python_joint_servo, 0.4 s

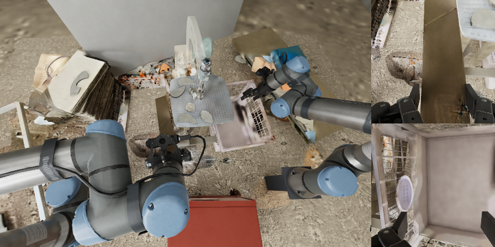R joints -55 -99 -123 -34 105 27, 461 -308 383, 5 34 -94, 16 -93 -33, 87. L joints -165 -81 -105 -80 121 -84, 118 128 603, 52 8 -85, 16 -99 0, 56. Camera 1 74 1143, 38 -2 -92, -3 -100 1
right.servo_j([-0.963, -1.730, -2.143, -0.596, 1.825, 0.473])
right.gripper.move(0.087)
left.servo_j([-2.876, -1.418, -1.841, -1.394, 2.119, -1.468])
left.gripper.move(0.056)

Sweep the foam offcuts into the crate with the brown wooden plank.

left.servo_j([-2.935, -1.455, -1.789, -1.425, 2.122, -1.497])
left.gripper.move(0.016)
